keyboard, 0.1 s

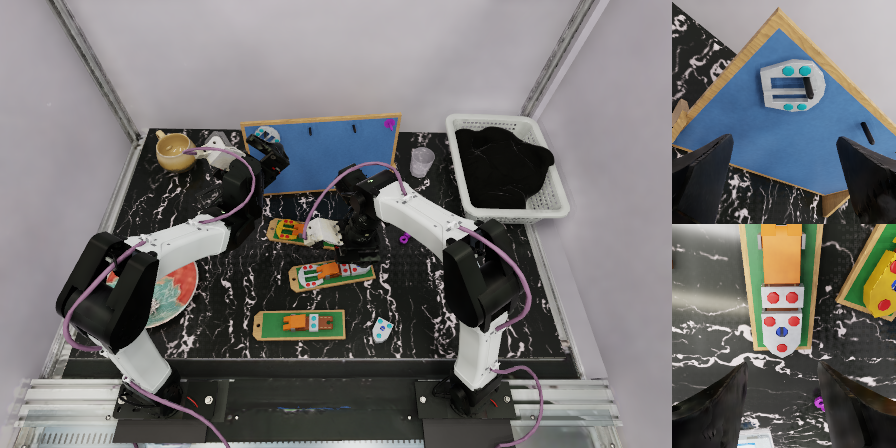R 73 804 430, -25 97 -5, -21 -1 98, 54. L -150 676 611, -9 14 99, 71 -69 16, 83. Camera 889, 2 84 54, 100 -2 0

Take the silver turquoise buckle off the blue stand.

L> f1
